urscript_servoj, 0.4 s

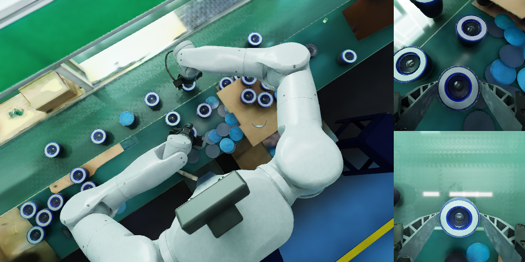R joints -25 -50 0 -80 139 42 -59, 460 -177 43, 9 0 -100, -1 -100 0, 71. L joints 45 -58 4 -117 -92 42 55, 256 -53 37, 26 -32 -91, -78 -63 0, 71. Camera 123 -13 908, 14 -9 -99, -55 -84 -1
servoj([-0.4300, -0.8727, 0.0022, -1.3905, 2.4202, 0.7329, -1.0304]) # right
rq_move(36) # right
servoj([0.7793, -1.0056, 0.0648, -2.0413, -1.6037, 0.7379, 0.9586]) # left
rq_move(35) # left

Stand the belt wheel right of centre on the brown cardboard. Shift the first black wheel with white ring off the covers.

servoj([-0.3888, -0.8410, 0.0159, -1.4502, 2.4891, 0.7370, -1.0996]) # right
rq_move(74) # right
servoj([0.7109, -1.0055, 0.0953, -2.0779, -1.6751, 0.7141, 0.9912]) # left
rq_move(74) # left
